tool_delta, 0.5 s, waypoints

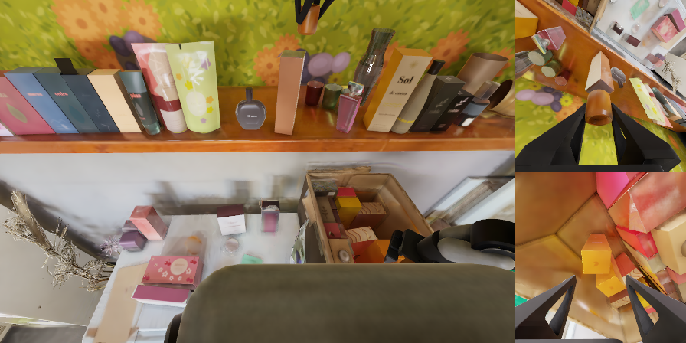R 341 472 144, -1 100 1, -80 -1 60, 78. L 96 58 458, -11 97 23, -86 2 -51, 36. Base. Camera 671, 0 72 69, 100 0 0

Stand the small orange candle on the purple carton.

R504497503501501500501 L500499501499500500494 B500500500
